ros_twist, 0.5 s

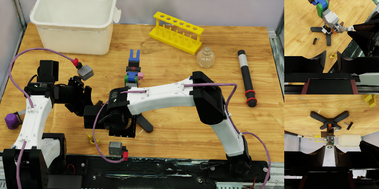R 135 75 161, 58 -3 -82, 6 100 1, 29. L 152 195 158, 42 -71 -56, -76 -62 21, 39. Camera -668 0 1199, 64 2 -77, 3 -100 0

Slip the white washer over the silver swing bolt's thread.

right_twist: {linear: {x: -0.005, y: 0.000, z: -0.008}, angular: {x: 0.00, y: 0.00, z: 0.00}}
right_gripper: {position: 0.000}
left_twist: {linear: {x: 0.001, y: 0.000, z: 0.000}, angular: {x: 0.00, y: 0.00, z: 0.00}}
left_gripper: {position: 0.040}
